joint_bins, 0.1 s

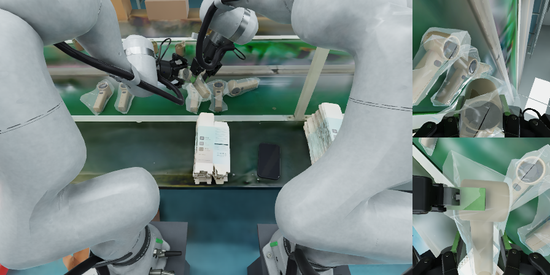R joints -6 35 28 -98 21 126 -30, 601 75 147, -18 50 -85, 55 -67 -51, 51. L joints 23 23 -24 -123 -91 142 36, 641 114 146, 48 -70 -52, 49 -28 83, 47. Camera -110 5 717, 59 4 -80, 3 -100 -3

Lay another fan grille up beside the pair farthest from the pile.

127 127 128 129 127 125 127 150 127 128 129 128 130 129 126 19
